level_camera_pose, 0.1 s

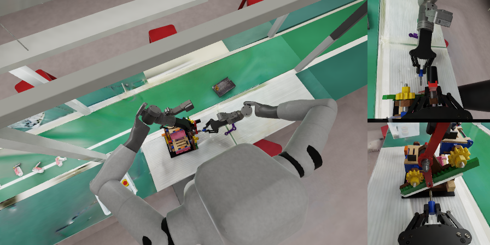R 132 937 242, -86 41 -29, -33 -1 95, 14. L 56 827 229, 77 63 -3, 30 -41 -86, 14. Camera 1014, 0 96 29, 100 0 0
R533734310414541471467499595014 L514707307577563497530459414014

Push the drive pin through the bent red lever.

R531735310413541471468499595011 L514707307578563497530459414012
